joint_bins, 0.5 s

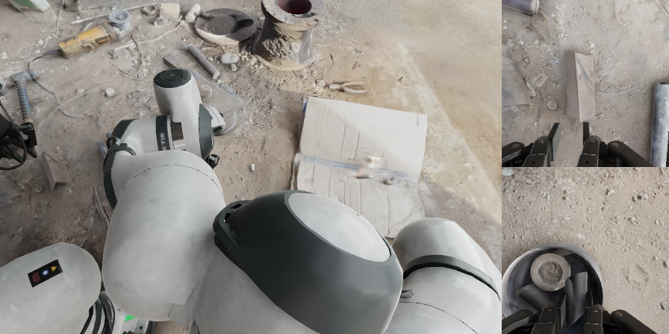R joints -73 -52 117 -116 61 126 26, 391 118 50, 0 -1 -100, -29 -96 1, 24. L joints 35 2 -2 -144 0 145 2, 390 557 135, 0 0 -100, 50 -87 0, 29. Camera -1 3 759, 49 -5 -87, -3 -100 4

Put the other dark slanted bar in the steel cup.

125 124 133 129 133 131 126 0 128 128 128 128 128 128 128 83
